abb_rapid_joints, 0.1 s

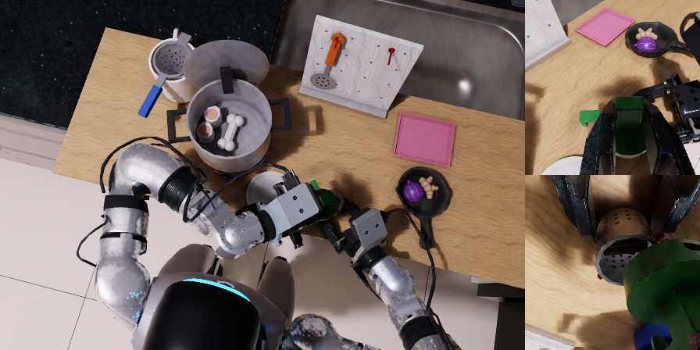R joints -47 -108 90 -32 73 -28 16, 246 -130 24, 62 72 -32, -76 65 0, 44. L joints -80 29 -64 -39 -107 18 69, 234 -108 111, 63 -69 -35, -74 -68 0, 20. Camera 66 -52 848, 24 7 -97, 29 -96 0
T_ROB_R: MoveAbsJ [-46.6,-108.1,89.9,-31.9,72.6,-28.5,15.6], vmax, fine, tool0;
T_ROB_R: g_MoveTo 43.6;
T_ROB_L: MoveAbsJ [-80.2,29.2,-63.8,-39.5,-106.5,18.4,68.6], vmax, fine, tool0;
T_ROB_L: g_MoveTo 19.8;

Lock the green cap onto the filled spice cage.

T_ROB_R: MoveAbsJ [-46.5,-108.0,90.0,-31.9,72.5,-28.5,15.9], vmax, fine, tool0;
T_ROB_R: g_MoveTo 0.0;
T_ROB_L: MoveAbsJ [-80.3,22.7,-63.6,-32.8,-104.2,18.9,71.9], vmax, fine, tool0;
T_ROB_L: g_MoveTo 0.0;
